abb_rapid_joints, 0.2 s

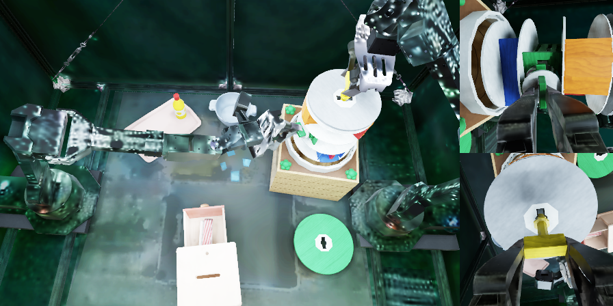R joints -39 -7 -28 2 126 147, 157 -249 422, -1 -1 -100, -100 6 1, 42. L joints 6 22 -6 -86 -20 -8, 124 -168 282, 40 -89 -23, 6 -23 97, 7. Camera -232 -27 927, 41 2 -91, 5 -100 1
T_ROB_R: MoveAbsJ [-39.1,-7.5,-28.3,1.6,125.6,147.1], vmax, fine, tool0;
T_ROB_R: g_MoveTo 42.2;
T_ROB_L: MoveAbsJ [6.2,22.0,-5.9,-85.6,-19.7,-7.6], vmax, fine, tool0;
T_ROB_L: g_MoveTo 7.2;

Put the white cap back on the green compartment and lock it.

T_ROB_R: MoveAbsJ [-39.1,-7.5,-28.3,1.6,125.6,147.0], vmax, fine, tool0;
T_ROB_R: g_MoveTo 0.0;
T_ROB_L: MoveAbsJ [6.3,22.7,-7.1,-87.7,-20.1,-5.6], vmax, fine, tool0;
T_ROB_L: g_MoveTo 0.0;
